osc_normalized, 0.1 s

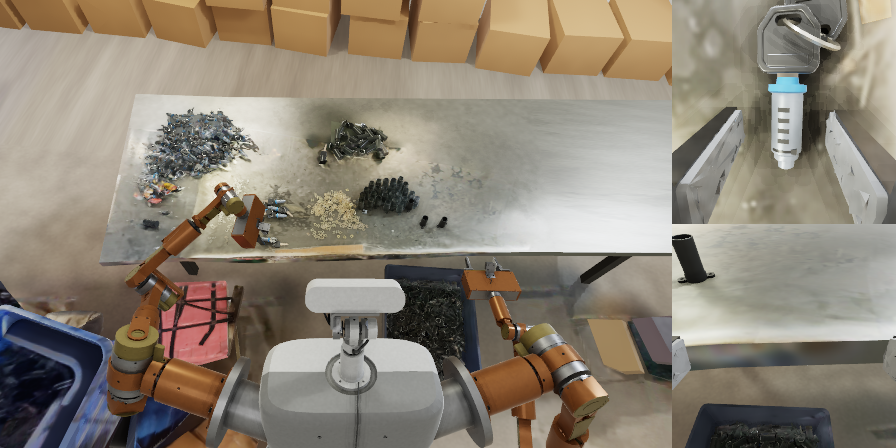R 427 -470 43, 93 -3 -37, -3 -100 0, 84. L 525 261 19, -4 -29 -96, -99 16 0, 32. Camera -130 46 1284, 49 -3 -87, -1 -100 2

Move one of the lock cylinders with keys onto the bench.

[0.000, 0.000, 0.000, 0.000, 0.000, 0.000, -0.99, 0.000, 0.000, 0.000, 0.000, 0.002, 0.008, 0.87]
